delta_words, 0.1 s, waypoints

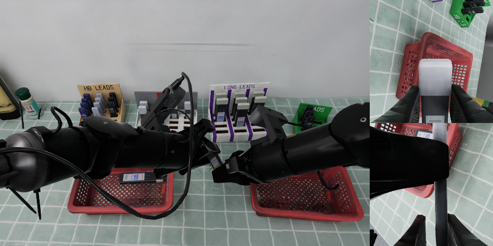R 62 388 237, -70 70 17, 70 60 39, 15. L 38 382 280, 70 61 37, 60 -79 14, 21. Camera 553, -1 73 68, 100 2 0

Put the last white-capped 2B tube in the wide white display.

R right 2 down 1 away 2 cw 1 close 15 L left 1 up 1 away 1 tipaway 0 close 19
